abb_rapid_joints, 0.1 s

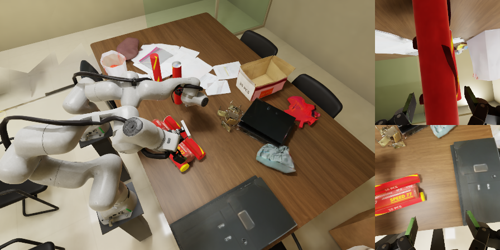R joints -28 -64 13 -159 24 121 -27, 350 -350 506, 48 -2 -88, 1 -100 2, 88. L joints -42 66 36 -72 31 98 57, 668 322 206, -9 94 -33, -100 -10 0, 88. Camera 164 -780 1363, 27 52 -81, 89 -46 0
T_ROB_R: MoveAbsJ [-28.5,-64.1,13.0,-158.6,23.7,121.2,-27.1], vmax, fine, tool0;
T_ROB_R: g_MoveTo 87.6;
T_ROB_L: MoveAbsJ [-41.9,66.2,36.0,-72.0,30.5,98.0,56.8], vmax, fine, tool0;
T_ROB_L: g_MoveTo 87.6;

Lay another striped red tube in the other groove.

T_ROB_L: MoveAbsJ [-40.9,65.1,36.5,-76.5,31.7,102.8,55.7], vmax, fine, tool0;
